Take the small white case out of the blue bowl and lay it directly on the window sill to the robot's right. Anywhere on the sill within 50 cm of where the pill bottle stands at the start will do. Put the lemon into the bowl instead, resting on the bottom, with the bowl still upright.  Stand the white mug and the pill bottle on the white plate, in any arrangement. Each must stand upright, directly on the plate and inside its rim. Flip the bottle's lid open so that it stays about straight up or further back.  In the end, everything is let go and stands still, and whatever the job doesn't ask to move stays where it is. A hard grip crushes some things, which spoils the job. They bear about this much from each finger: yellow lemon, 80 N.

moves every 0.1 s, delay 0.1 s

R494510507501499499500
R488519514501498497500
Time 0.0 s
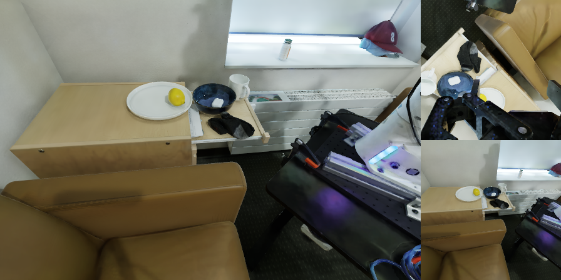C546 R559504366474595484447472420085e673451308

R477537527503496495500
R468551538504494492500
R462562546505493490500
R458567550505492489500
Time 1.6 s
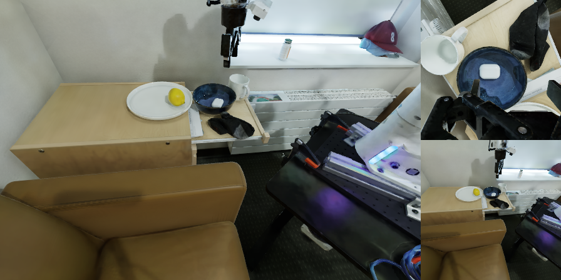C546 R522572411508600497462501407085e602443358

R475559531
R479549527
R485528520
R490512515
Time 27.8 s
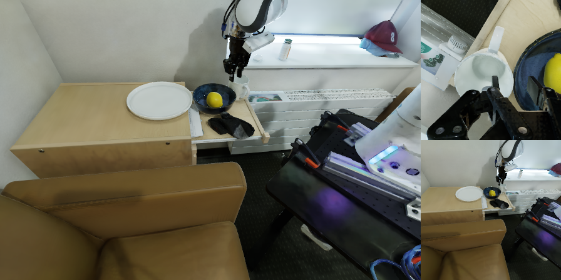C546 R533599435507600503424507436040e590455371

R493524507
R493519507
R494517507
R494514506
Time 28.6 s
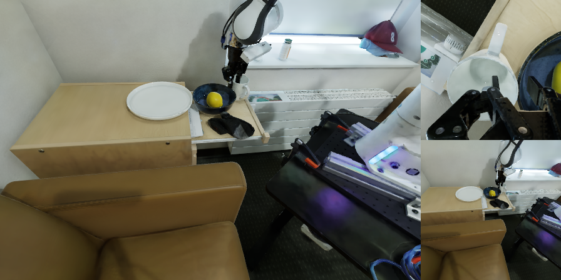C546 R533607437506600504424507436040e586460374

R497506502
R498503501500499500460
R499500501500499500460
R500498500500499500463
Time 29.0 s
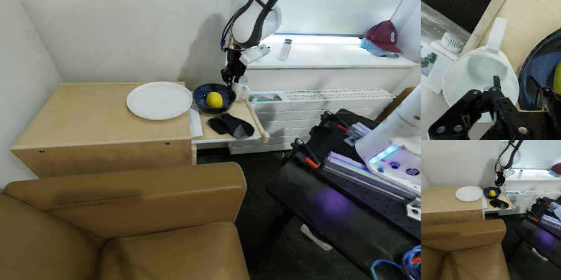C546 R532609437505600504424507436032e585461375

R501497500500500500472
R501498499500500499482
R502498499500500499491
R502498499500500499494
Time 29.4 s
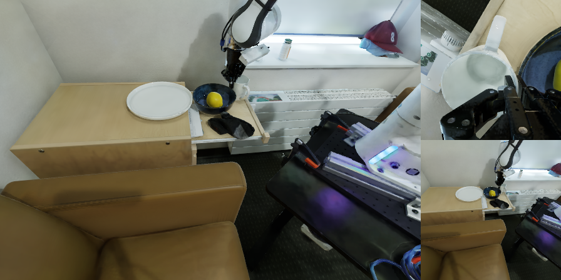C546 R532609438505600504424506435006e585461375

R502498499500500499494
R502498499500500499494
R502498499
R502498499
R502498499
R502498499
R501498499
R501498500
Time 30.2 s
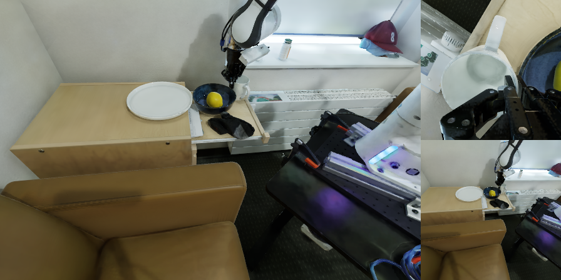C546 R532609437505600504424507435006e585461375

R501498500
R501498500
R500498500
R500498500
R500498500
R500498500
R500498500
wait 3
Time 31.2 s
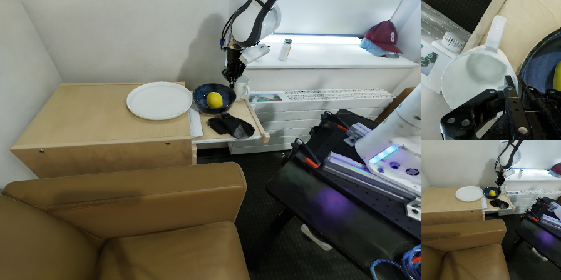C546 R532609437506600504424507435006e585461374

R500486500
R500472499
R500449500
R501432499
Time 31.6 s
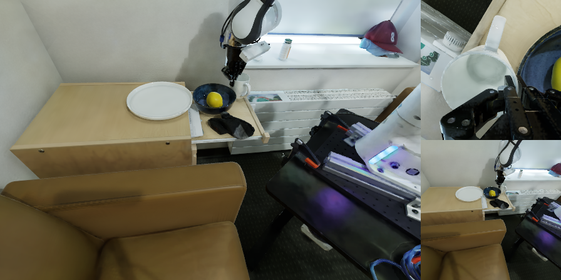C546 R532605438506600504424507435006e587459373

R490426494500497501494
R480428489500493501494
R459453481500486500494
R441478478500480500494
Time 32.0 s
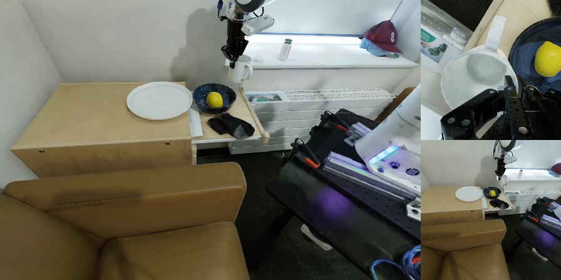C546 R528584437505600504426507433006e593451367

R427499477500476500494
R420511480500474500494
R416516484500474499494
R415517487500474499494
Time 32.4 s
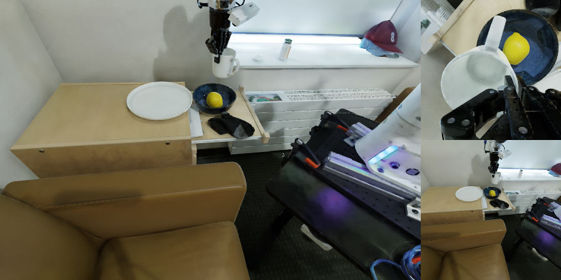C546 R509578428504600505442507419006e590452364

R413517488500473499494
R412516488500473500494
R411516487500473500494
R410516487499474500494
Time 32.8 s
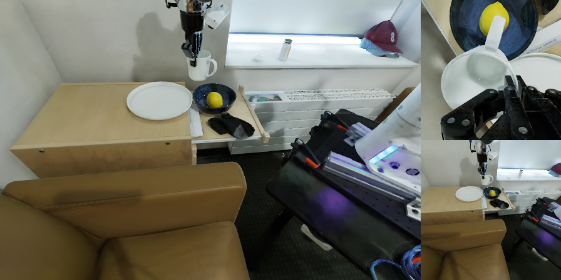C546 R487579421503600507465507407006e579461365

R418526489499476500494
R425536491499479500494
R447546498499485501494
R465550503499491501494
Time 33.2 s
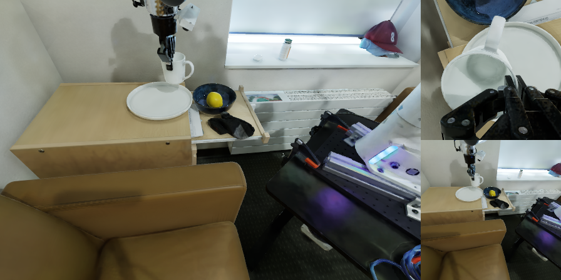C546 R466582416502600507486507401006e569473366

R480544506499495501494
R486534507500497501494
R487525506500497502494
R488521506500497502494
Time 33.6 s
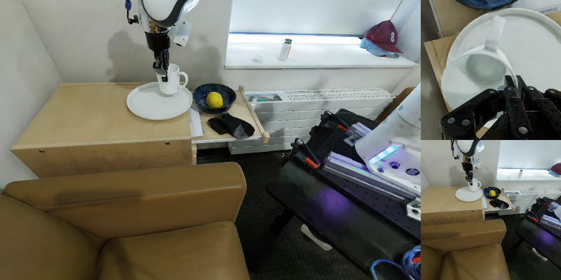C546 R463593416503600506490507401006e564483368

R488517505500497503494
R489515505500498503494
R490513504500498503494
R490512504500498503494
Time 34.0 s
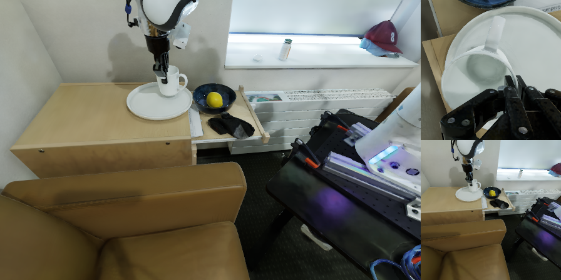C546 R462594416504600507490507401006e563485368

R490512504500498503494
R490512504500498503494
R491511504500498502528
R493508503500498502528
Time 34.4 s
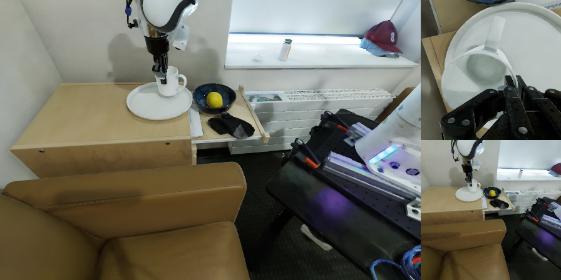C546 R461595416503600507491507401006e563486368

R496504501499499501527
R499503499499500500517
R501503497499500500509
R502503497
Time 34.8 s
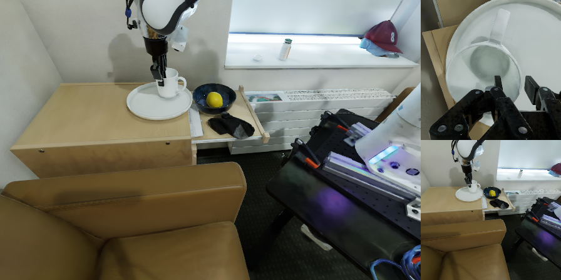C546 R459597418501600507492507401034e562488369

R502502497
R502501498
R502500499
R502500499
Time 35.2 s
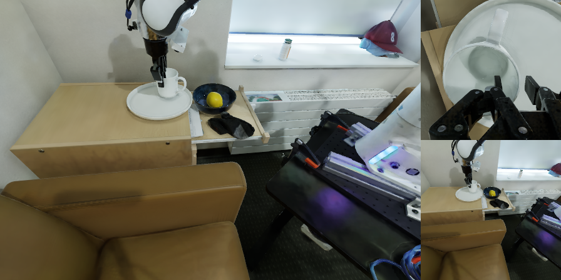C546 R459597417501600507492507401034e562488369

R502500499
R502500499
R502500499
R502500499
R502500499
R502499499
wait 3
R501498499
R501498499
R501498499
R501498500
hold
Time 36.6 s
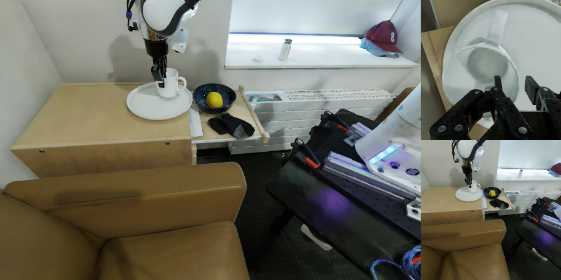C546 R459597417501600507492507401034e562488369

hold
hold
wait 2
R499486499
R499472498
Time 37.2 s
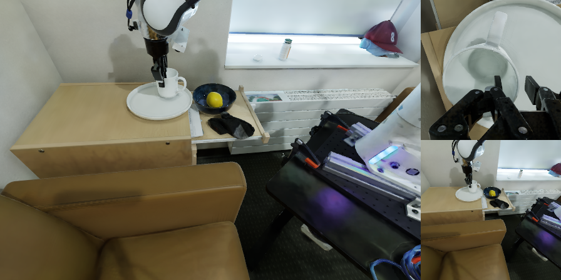C546 R460597417501600507492507401034e563487369

R506452499499501500500
R516437499499502499500
R544440506497507498510
R568449512495512498510
